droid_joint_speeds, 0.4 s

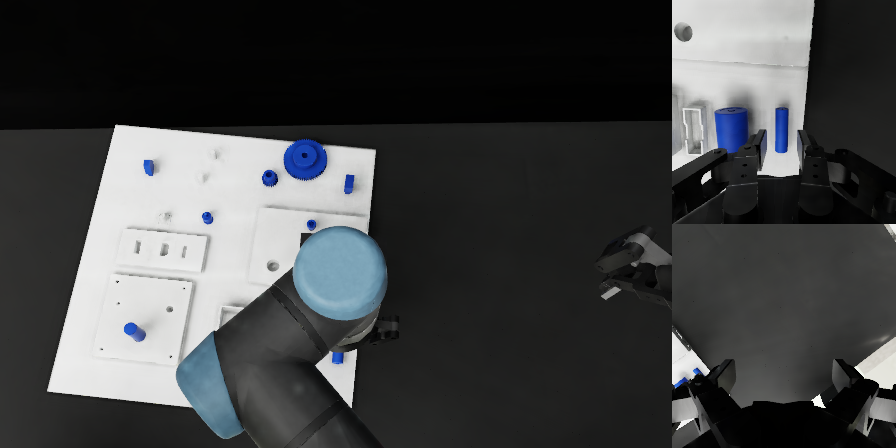R joints -203 -116 115 -90 -91 17, 337 -254 309, 1 -2 -100, -65 -76 1, 85. L joints -230 -83 129 -136 -90 -46, 377 12 57, 0 0 -100, -7 -100 0, 29. Camera 224 19 848, 36 -1 -93, -2 -100 0

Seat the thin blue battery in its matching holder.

[0.00, 0.00, 0.00, 0.00, 0.00, 0.00, 0.00, 0.00, 0.04, 0.02, -0.06, 0.00, 0.01, 0.66]
